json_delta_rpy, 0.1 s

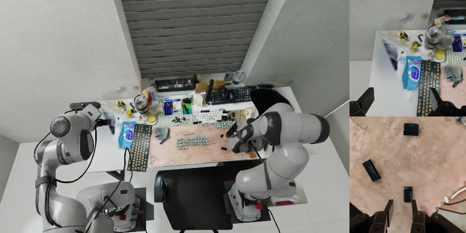R 307 -397 40, -2 0 -100, 69 -73 -2, 31. L 349 410 458, 48 1 -88, -1 -100 -1, 88. Camera -110 40 1320, 47 -2 -88, -7 -100 -2

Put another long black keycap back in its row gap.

{"right": {"grip": 0.36}}
